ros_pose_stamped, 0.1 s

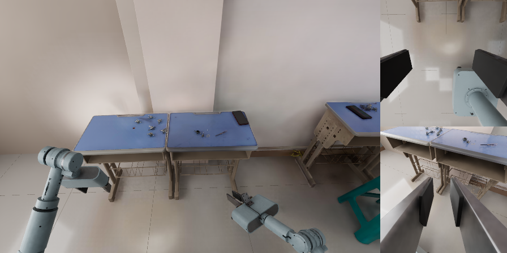R 470 -176 116, 74 45 -51, 51 -86 -2, 23. L 458 387 198, 24 1 -97, 3 -100 0, 88. Base. Camera 72 1 872, 75 1 -66, 0 -100 -1
right_pose: {position: {x: 0.4700, y: -0.1762, z: 0.1158}, orientation: {x: -0.838, y: -0.226, z: -0.477, w: 0.139}}
right_gripper: {position: 0.0230}
left_pose: {position: {x: 0.4582, y: 0.3868, z: 0.1982}, orientation: {x: -0.993, y: -0.017, z: -0.121, w: 0.002}}
left_gripper: {position: 0.0875}
base: {forward: 0.0000, left: 0.0000, turn_left: 0.000}

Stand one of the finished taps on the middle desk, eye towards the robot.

right_pose: {position: {x: 0.4700, y: -0.1762, z: 0.1158}, orientation: {x: -0.838, y: -0.226, z: -0.477, w: 0.140}}
right_gripper: {position: 0.0221}
base: {forward: 0.0055, left: -0.0006, turn_left: 0.001}
